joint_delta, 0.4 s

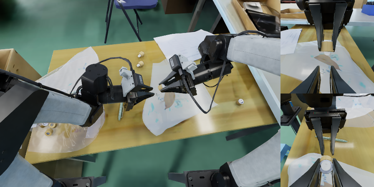R joints 2 105 67 -61 -63 -99, 289 -90 121, -10 88 -46, 99 11 -2, 20. L joints -27 107 33 54 53 15, 286 -44 95, 15 -97 -20, -99 -15 1, 19. Camera 52 12 551, 45 -5 -89, -5 -100 3

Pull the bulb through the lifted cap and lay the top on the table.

R512483494510472518480 L486538505570510473501
